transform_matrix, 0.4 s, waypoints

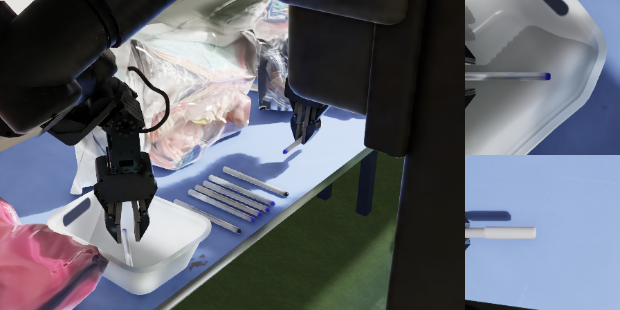R 157 -175 57, 6 5 -100, -100 -7 -7, 8. L 191 254 64, 6 -2 -100, -64 -77 -2, 21. Camera -499 881 724, 53 -68 -50, -79 -62 0
right matrix: 0.073 -0.995 0.064 0.157 -0.996 -0.070 0.049 -0.175 -0.044 -0.067 -0.997 0.057; gripper: 0.008
left matrix: 0.766 -0.640 0.064 0.191 -0.640 -0.768 -0.021 0.254 0.062 -0.025 -0.998 0.064; gripper: 0.021

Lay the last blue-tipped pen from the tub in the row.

right matrix: 0.737 -0.672 0.072 0.159 -0.675 -0.737 0.038 -0.178 0.027 -0.077 -0.997 0.058; gripper: 0.000
left matrix: 0.767 -0.640 0.041 0.199 -0.639 -0.768 -0.031 0.251 0.051 -0.003 -0.999 0.023; gripper: 0.022
